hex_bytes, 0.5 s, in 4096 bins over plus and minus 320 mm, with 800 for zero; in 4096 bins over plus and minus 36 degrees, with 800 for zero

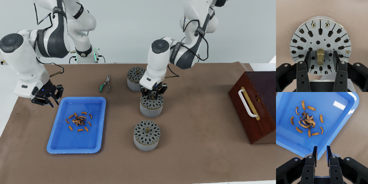R -370 663 419, 0 100 1, -84 1 -55, 21. L 97 749 524, 0 100 1, -99 0 -13, 46. Camera 865, 2 80 60, 100 -3 0

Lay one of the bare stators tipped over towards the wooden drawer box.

800800800800800800C357FE8008058008008007C0
